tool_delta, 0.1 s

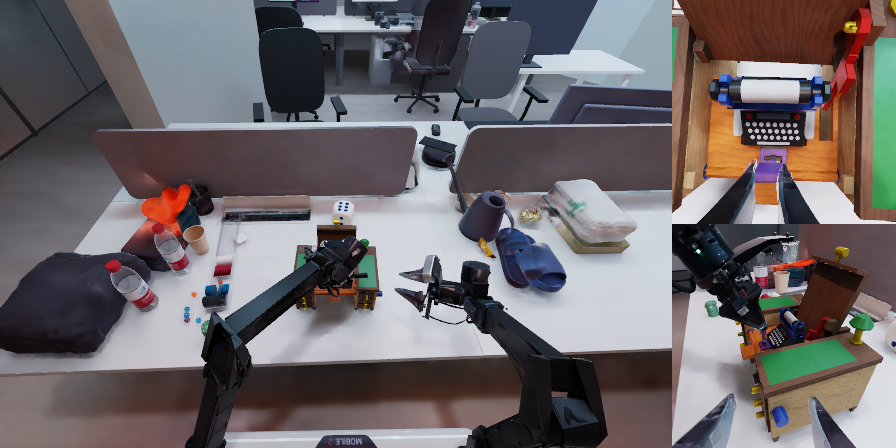R 186 677 431, -91 19 36, 37 -1 93, 48. L 5 715 466, 0 87 49, 100 -1 1, 17. Camera 865, 1 72 69, 100 -1 0

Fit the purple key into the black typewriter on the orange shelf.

R500500500500500500501 L499500501500501502486
